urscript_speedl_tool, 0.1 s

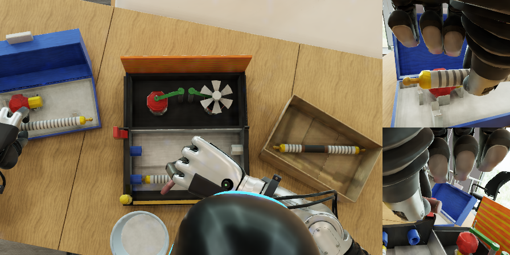R 17 718 52, -29 91 29, 84 38 -38, 9, tips -9 -94 133, -10 -115 134, 0 -89 87, 13 -92 84, 29 -94 79. L -255 793 125, 21 94 25, 6 -27 96, 13, tips -6 91 140, -7 115 143, 3 86 87, 16 91 87, 32 92 84. Camera 879, 3 99 16, 100 -3 0

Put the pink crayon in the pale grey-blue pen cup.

speedl(in_tool([-0.061, -0.077, -0.069, 0.31, 0.23, -0.69]), a=5) # right
rq_move(255) # right
set_thumb([0.000, 0.000, 0.000]) # right
set_index([0.000, 0.000, 0.000]) # right
set_middle([0.000, 0.000, 0.000]) # right
set_ring([0.000, 0.000, 0.000]) # right
set_little([0.000, 0.000, 0.000]) # right
speedl(in_tool([0.000, 0.000, 0.000, 0.00, 0.00, 0.00]), a=5) # left
rq_move(255) # left
set_thumb([0.000, 0.000, 0.000]) # left
set_index([0.000, 0.000, 0.000]) # left
set_middle([0.000, 0.000, 0.000]) # left
set_ring([0.000, 0.000, 0.000]) # left
set_little([0.000, 0.000, 0.000]) # left
